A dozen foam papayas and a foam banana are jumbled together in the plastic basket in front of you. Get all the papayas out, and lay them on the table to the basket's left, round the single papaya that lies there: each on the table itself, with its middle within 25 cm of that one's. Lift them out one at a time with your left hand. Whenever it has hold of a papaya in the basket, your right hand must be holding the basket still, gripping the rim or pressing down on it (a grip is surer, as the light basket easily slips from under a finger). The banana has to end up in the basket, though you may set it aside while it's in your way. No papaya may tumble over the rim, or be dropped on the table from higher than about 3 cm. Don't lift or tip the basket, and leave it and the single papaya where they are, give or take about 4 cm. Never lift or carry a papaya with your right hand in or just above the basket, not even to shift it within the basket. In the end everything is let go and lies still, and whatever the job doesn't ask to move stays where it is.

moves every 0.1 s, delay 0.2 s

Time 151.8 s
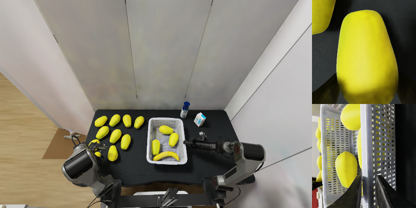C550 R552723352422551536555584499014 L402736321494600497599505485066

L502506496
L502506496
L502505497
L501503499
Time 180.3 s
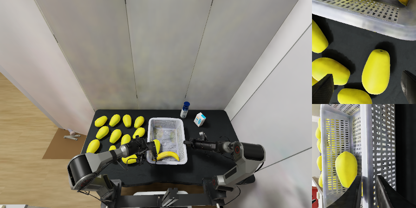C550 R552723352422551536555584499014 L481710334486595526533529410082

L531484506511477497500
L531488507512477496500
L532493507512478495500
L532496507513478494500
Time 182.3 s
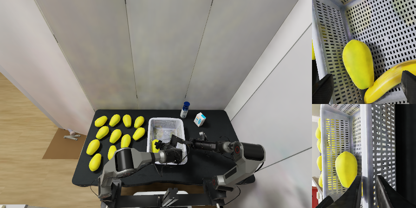C550 R552723352422551536555584499014 L517714343480582554590537476082

L505495501502500498500
L504495501
L504495500
L504495500
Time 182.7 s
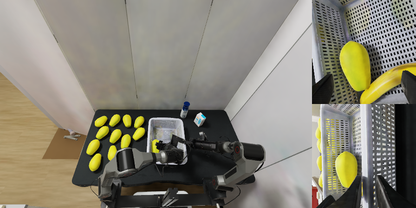C550 R552723352422551536555584499014 L517714343481581555590537477082

L503495500
L502496500
L501498500
hold
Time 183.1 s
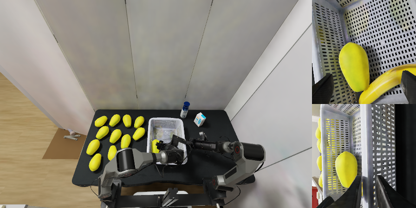C550 R552723352422551536555584499014 L518714343482581555590536477082

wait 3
L493506507497500505500
L486513514494500510500
L480524518490500515500
L474533520488499519500
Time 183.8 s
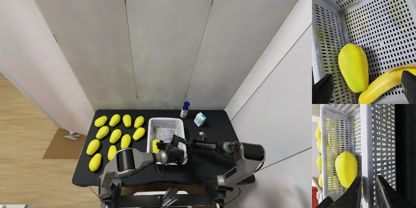C550 R552723352422551536555584499014 L518714344481581555590537476082

L474539517488499518500
L476541514488499516500
L479539511489499513500
L484532508491499510500
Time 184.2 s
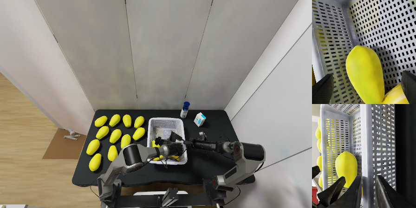C550 R552723352422551536555584499014 L510727352464582544581551471082

L487525506493499507500
L489520505495499504500
L490518505497499503500
L493514503
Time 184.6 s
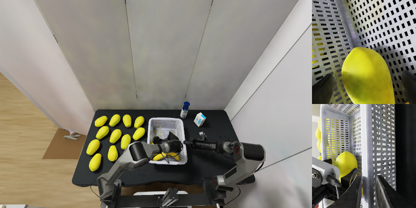C550 R552723352422551536555584499014 L506733354458582539578555468082

L495511501
L495508500
L495507500
L495506500498500501463
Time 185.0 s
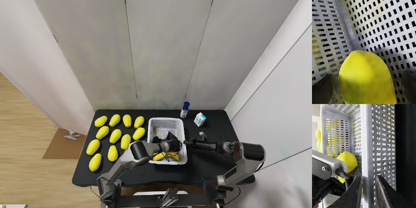C550 R552723352422551536555584499014 L506735355458582538578554468082

L495506500498500501463
L496506499498500501477
L497505498499500501482
L497504498499500501482
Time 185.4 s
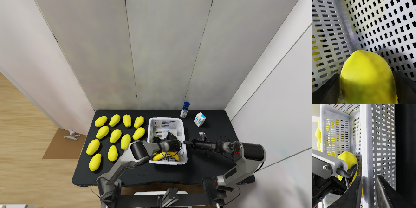C550 R552723352422551536555584499014 L505736355458582538578554468064

L498504498499500501482
L498496498500500500490
L498488498501500498490
L498473499504500496490
L500457500507500493490
L500439501510499490490
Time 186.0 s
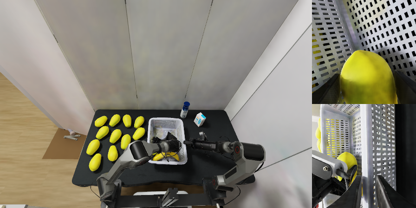C550 R552723352422551536555584499014 L504735355459583539578554467064

L501428502513499488490
L501432502514499487490
L500440502515498487490
L500459501512498490490
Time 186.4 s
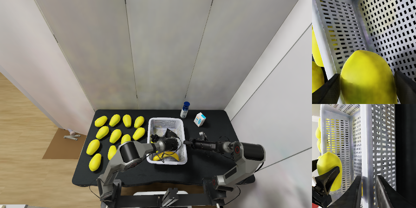C550 R552723352422551536555584499014 L504716355470582548584546473064

L501472501508498493490
L502482501505499495490
L503486501504500497490
L504487501503500497490
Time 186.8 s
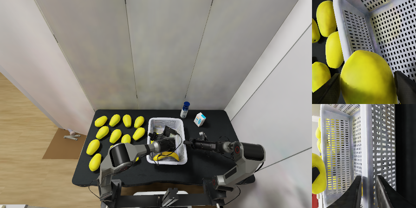C550 R552723352422551536555584499014 L504710355473581553587544477064

L505486502503500497490
L504486502503500497490
L504488502503500497490
L503491502502500498490
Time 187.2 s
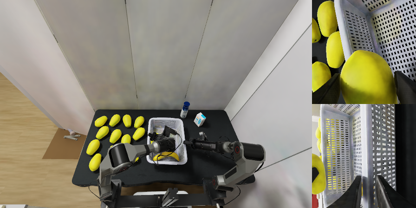C550 R552723352422551536555584499014 L504709355474580554587543478064

L502494501
L500497500
hold
hold
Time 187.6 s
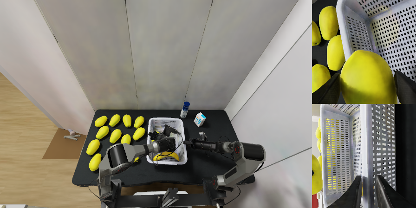C550 R552723352422551536555584499014 L505707355476580555588542478064

hold
hold
hold
hold
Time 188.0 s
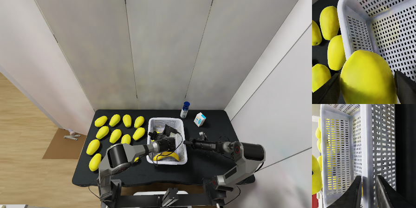C550 R552723352422551536555584499014 L505707355475580555588542478064

L495501500494503501490
L490501499489506502490
L484502499483509502490
L482503499480510501490
L482504498478512499490
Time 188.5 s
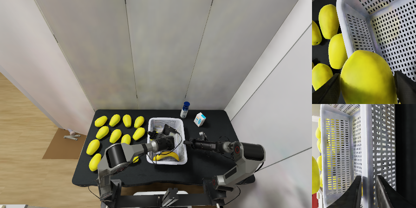C550 R552723352422551536555584499014 L501706355476585547585542468064

L483504498478514497490
L483504498479515495490
L483504498480516493490
L483505498482516490490
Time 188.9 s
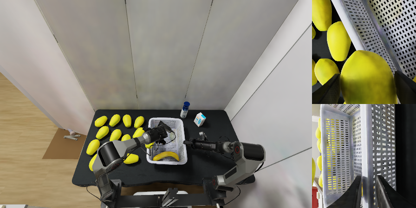C550 R552723352422551536555584499014 L493706355482594528580530448064

L483506497483517488490
L483507498485517486490
L483509498488517484490
L483512499492516482490
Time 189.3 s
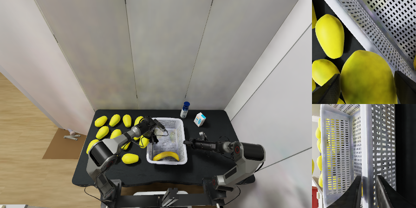C550 R552723352422551536555584499014 L486707354495599513573513433064

L484514500495514480490
L487516502499511482490
L490516503503508484490
L492525505506506485490
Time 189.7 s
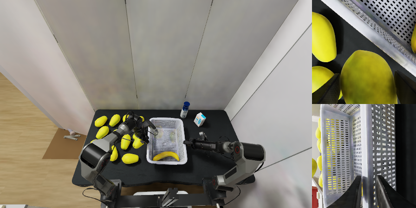C550 R552723352422551536555584499014 L478710353514599503561494421064

L493534506507504486490
L495537507507503488490
L499535508506501492490
L502533507504499495490
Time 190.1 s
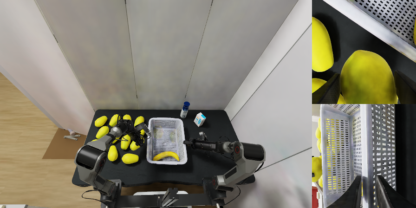C550 R552723352422551536555584499014 L475720353530595508553490416064

L503530506502498497490
L502526505501498498490
L502522504
L501519503
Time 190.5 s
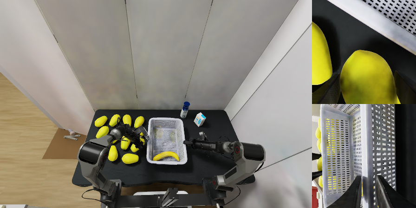C550 R552723352422551536555584499014 L476728354533594510552491415064

L500515503500497500490
L500514502500497500490
L500514502
L501515501
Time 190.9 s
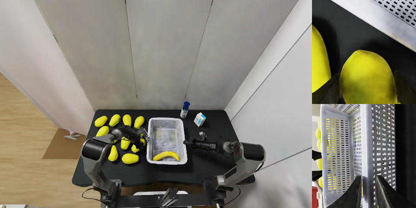C550 R552723352422551536555584499014 L476731355533594511552491415064

L501516500
L501514500
L500510500
L500508499
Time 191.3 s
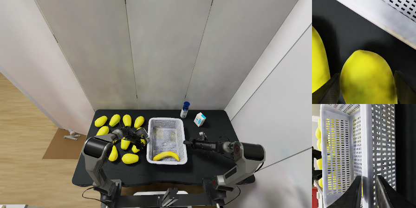C550 R552723352422551536555584499014 L477734355533594511552491415064

L499507499
L499507499
L499507499
L499505499
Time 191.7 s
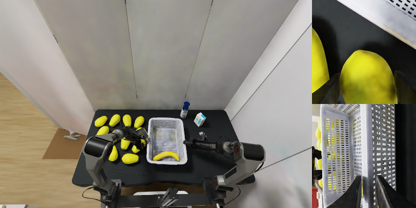C550 R552723352422551536555584499014 L477735355533594511553491415064

L500503500
hold
hold
hold
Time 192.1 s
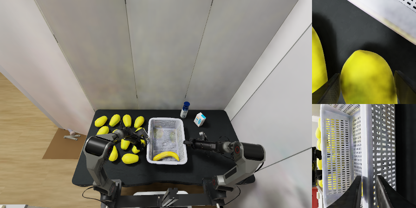C550 R552723352422551536555584499014 L476736355533594511554491416064

hold
R500500500500500500532 L500500500500500501515
R500500500500500500532 L500500500500500501515
R498498500502499501521 L500500500500500500511
R495492501504497502500
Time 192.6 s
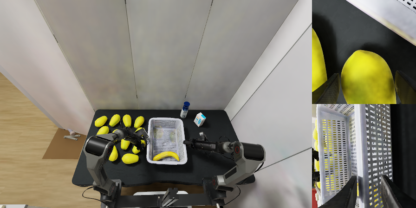C550 R553725352425555536557582494042 L477736355533594511554491416077

R502487498504497502500 L496492500
R509483495503498502500 L493484499
R514481493501498495500 L489472497
R515480491500497489500 L486461495
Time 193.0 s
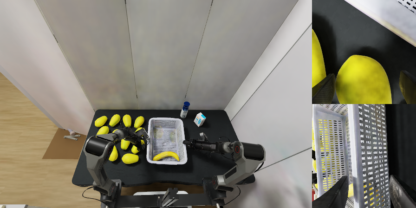C550 R555724351424554536557582495045 L476735355532594511553492416078

R514484493500497488500 L488464495
R513488497501499488500 L489465495
R511491499502501490500 L490469495
R509491501503501491500 L490471496
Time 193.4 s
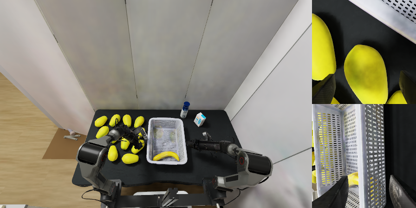C550 R559720347429562532565576497045 L472725354533594512554492416078

R507492502503501492500 L491474496
R506492502503500493500 L492478497
R504493503503500495500 L495484498
R503493504503500496500 L496487498
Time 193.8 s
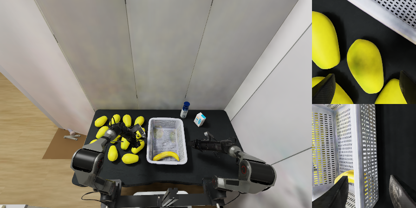C550 R561719346435568533571570496045 L470717353533594511553492416078

R502494505503500497500 L496487498
R502494506503500498500 L496486498
R501494506503500498500 L496486499
R501493505503500498500 L496486499
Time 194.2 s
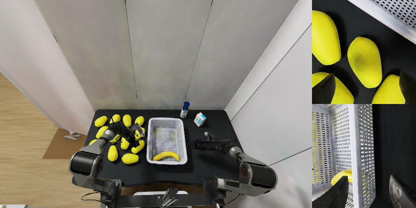C550 R562718346436570533573568496045 L469714352533594511553491416078

R501495504503500499500 L496487499
R501497502 L497489499
L497492499
L498494499
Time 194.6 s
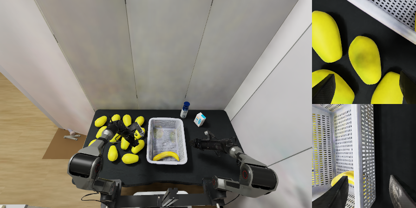C550 R562717347437570534574567498045 L468712352533594511553491416078

L498494499
L499494500
L499495499
L499496500
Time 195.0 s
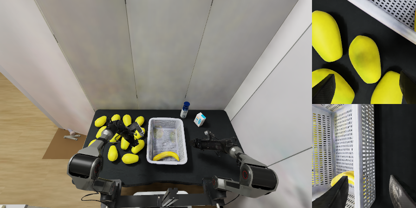C550 R562717347437570535574567499045 L468711352533594511553491416078

L499497500
hold
hold
hold
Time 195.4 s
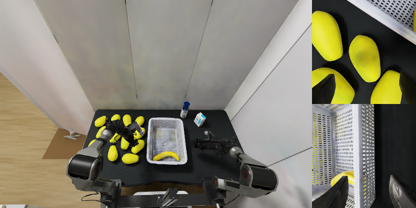C550 R562717347437570535574567499045 L467710352533594511553491416078

hold
hold
hold
hold
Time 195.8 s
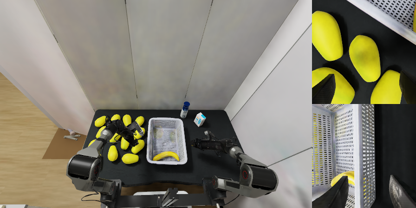C550 R562717347437570535574567499045 L467710352533594511553491416078

hold
hold
hold
hold
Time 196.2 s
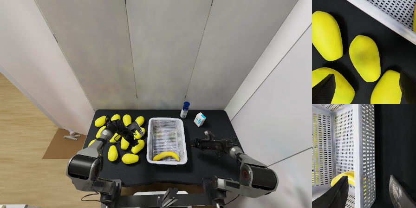C550 R562717347437570535574567499045 L467710352533594511553491416078

hold
hold
hold
hold
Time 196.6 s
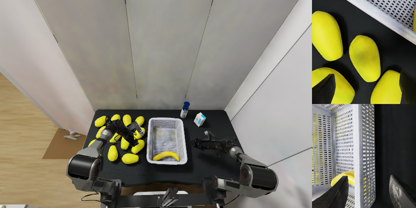C550 R562717347437570535574567499045 L467710352533594511553491416078

done
